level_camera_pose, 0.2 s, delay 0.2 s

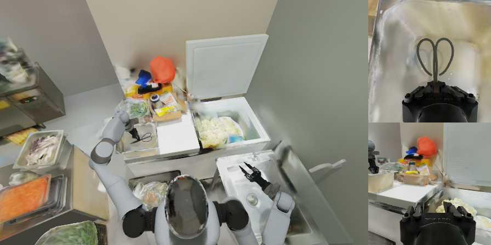R 387 1025 437, -56 14 82, 83 0 56, 45. L -386 1107 700, 18 98 3, 28 -2 -96, 11. Camera 1183, -1 78 62, 100 1 0
R597756359444514582583500556045 L404777425518598503528498404011

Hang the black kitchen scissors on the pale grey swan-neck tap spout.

R592757359441509580580501559044 L409751424550585515524503403000
